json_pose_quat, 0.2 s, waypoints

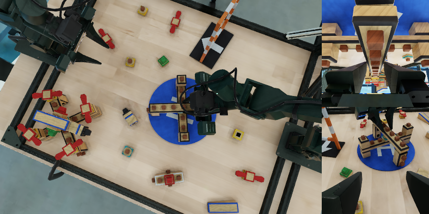R 2 -223 200, 1 88 -47, 100 -1 0, 48. L 34 61 96, 29 -66 -70, 92 40 0, 31. Camera 158 31 766, -14 -7 -99, -38 93 -1
{"right": {"position": [0.002, -0.223, 0.200], "rotation": [0.361, -0.609, -0.604, -0.365], "gripper": 0.048}, "left": {"position": [0.034, 0.061, 0.096], "rotation": [0.326, 0.506, 0.770, -0.213], "gripper": 0.031}}

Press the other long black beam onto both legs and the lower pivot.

{"right": {"rotation": [0.361, -0.609, -0.605, -0.365], "gripper": 0.049}, "left": {"position": [0.033, 0.063, 0.096], "rotation": [0.326, 0.500, 0.776, -0.206], "gripper": 0.021}}
